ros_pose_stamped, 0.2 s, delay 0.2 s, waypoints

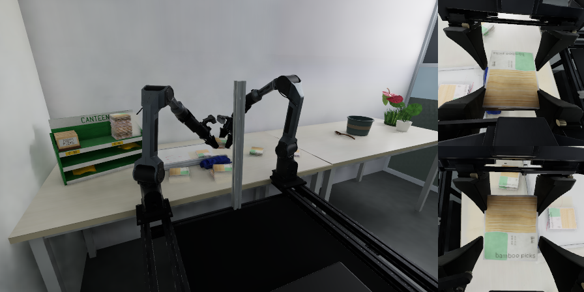R 244 -97 141, 3 45 -89, 100 -8 -1, 99. L 247 -45 139, -7 -65 -76, -100 10 1, 70. Camera -714 328 519, 86 -36 -36, -38 -93 1
right_pose: {position: {x: 0.2439, y: -0.0975, z: 0.1411}, orientation: {x: -0.716, y: -0.658, z: -0.168, w: 0.160}}
right_gripper: {position: 0.0992}
left_pose: {position: {x: 0.2473, y: -0.0454, z: 0.1391}, orientation: {x: 0.631, y: -0.693, z: 0.232, w: 0.260}}
left_gripper: {position: 0.0697}

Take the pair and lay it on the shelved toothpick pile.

right_pose: {position: {x: 0.2394, y: -0.0978, z: 0.1371}, orientation: {x: -0.715, y: -0.660, z: -0.169, w: 0.158}}
right_gripper: {position: 0.0998}
left_pose: {position: {x: 0.2495, y: -0.0139, z: 0.1691}, orientation: {x: 0.628, y: -0.694, z: 0.236, w: 0.262}}
left_gripper: {position: 0.0590}
